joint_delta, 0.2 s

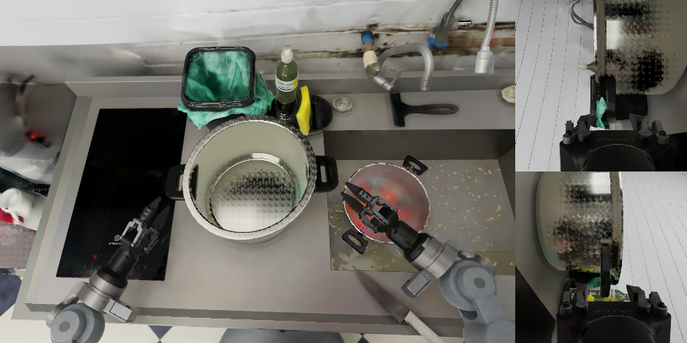R joints -95 47 36 121 -52 32 3, 414 -145 142, 67 74 1, 0 -1 100, 60. L joints 121 -65 -61 -125 55 -32 -8, 378 274 141, 88 -47 0, 0 0 -100, 61. Camera 150 -1 858, 40 7 -91, 3 -100 -7

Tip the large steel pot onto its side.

R553500447492498468483501 L465531537504494540519499
